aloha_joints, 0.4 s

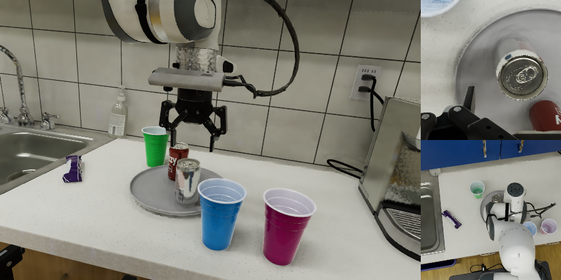R joints -5 6 -9 -137 -1 144 -15, 488 -126 143, -1 -3 -100, 1 100 -3, 88. Camera -28 -254 333, 94 16 -30, 19 -98 9
[-0.095, 0.109, -0.150, -2.384, -0.019, 2.521, -0.265, 1.00]

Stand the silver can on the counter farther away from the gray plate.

[-0.095, 0.097, -0.145, -2.390, 0.031, 2.514, -0.315, 1.00]
